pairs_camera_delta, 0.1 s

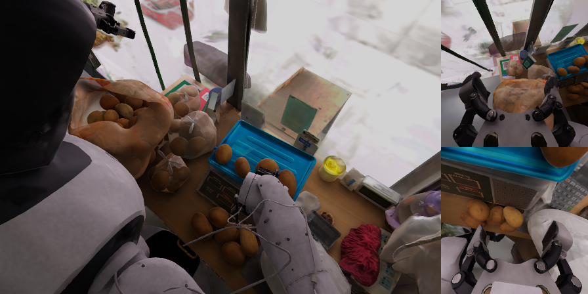R 120 217 817, 9 43 90, 92 31 -24, 119. L -287 -370 786, 66 -11 75, 61 67 -43, 120. Camera 958, 0 -53 -85

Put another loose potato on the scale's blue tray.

R: position x=-22 y=+30 z=-3 rotation rx=-1.2 ry=-0.4 rz=+2.6 grip=+1
